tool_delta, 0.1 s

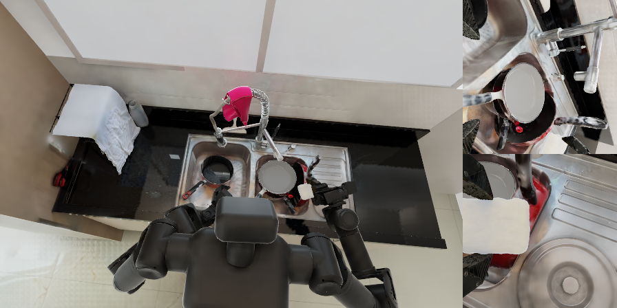R 396 1176 344, -4 92 38, 28 38 -88, 66. L 59 1113 306, 58 57 58, 71 -1 -71, 95. Camera 1258, 2 91 41, 100 -2 0

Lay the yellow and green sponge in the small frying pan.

R472489505498500496460 L500500500500500500499
